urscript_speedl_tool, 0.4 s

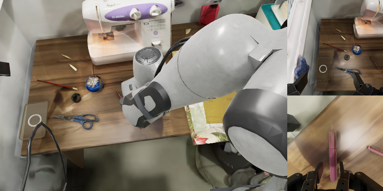R -4 827 381, 0 100 0, -83 0 55, 36. L -392 456 316, -6 86 50, 99 0 11, 88. Camera 873, -3 88 48, 100 3 0

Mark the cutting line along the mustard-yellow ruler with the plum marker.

speedl(in_tool([0.002, 0.002, 0.022, 0.00, 0.00, 0.00]), a=5) # right
rq_move(154) # right
speedl(in_tool([0.000, 0.000, 0.000, 0.00, 0.00, 0.00]), a=5) # left
rq_move(2) # left
